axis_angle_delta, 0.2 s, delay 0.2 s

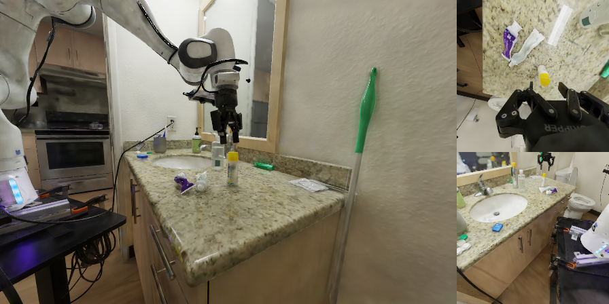R 344 -582 149, -2 -15 -99, 97 -22 1, 67. Camera -183 -800 200, 91 38 -15, 39 -92 3

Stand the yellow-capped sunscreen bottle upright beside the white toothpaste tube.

position: -0.7 1.2 6.8; rotation: 0.74 0.68 0.01 1.1; gripper: 6.7
